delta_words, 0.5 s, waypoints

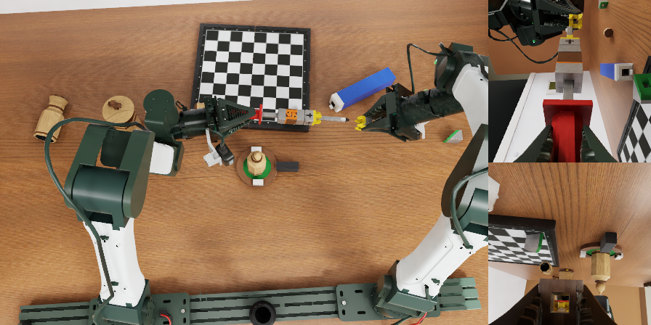R 246 781 357, -68 73 6, -3 5 -100, 24. L 0 765 371, 99 2 17, -3 100 6, 20. Camera 895, -1 94 33, 100 1 0

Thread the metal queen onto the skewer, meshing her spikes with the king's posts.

R left 4 up 8 away 1 tipaway 1 tipleft 2 close 24 L right 0 tipaway 0 close 20
